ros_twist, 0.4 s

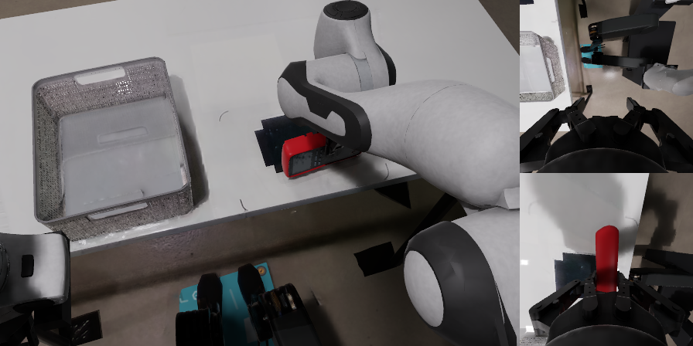R 673 -233 88, -7 -1 -100, -99 -15 7, 37. L 327 256 318, 0 1 -100, -100 -2 0, 85. Camera 148 20 901, 50 -11 -86, -21 -98 0

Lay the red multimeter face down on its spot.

right_twist: {linear: {x: -0.001, y: 0.001, z: 0.001}, angular: {x: 0.00, y: 0.00, z: 0.00}}
right_gripper: {position: 0.000}
left_twist: {linear: {x: 0.000, y: 0.000, z: 0.000}, angular: {x: 0.00, y: 0.00, z: 0.00}}
left_gripper: {position: 0.085}
